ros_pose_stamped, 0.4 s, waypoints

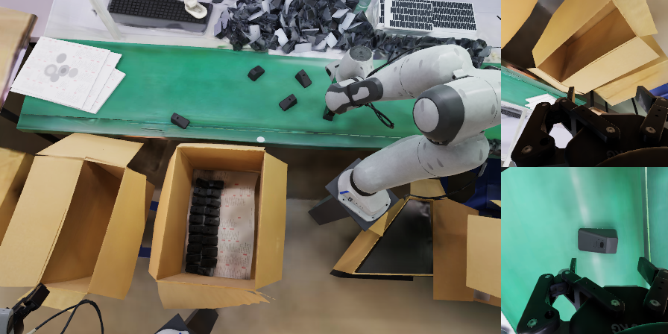R 317 -613 79, 0 1 -100, -56 83 1, 88. L 353 525 406, 50 -2 -87, 2 100 -1, 88. Camera 91 12 1198, 20 -17 -97, -64 -77 0
right_pose: {position: {x: 0.3165, y: -0.6131, z: 0.0788}, orientation: {x: 0.293, y: -0.956, z: -0.004, w: 0.001}}
right_gripper: {position: 0.0876}
left_pose: {position: {x: 0.3526, y: 0.5247, z: 0.4060}, orientation: {x: 0.010, y: 0.967, z: -0.007, w: 0.256}}
left_gripper: {position: 0.0876}

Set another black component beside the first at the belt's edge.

right_pose: {position: {x: 0.3086, y: -0.6250, z: 0.0785}, orientation: {x: 0.292, y: -0.956, z: -0.002, w: 0.000}}
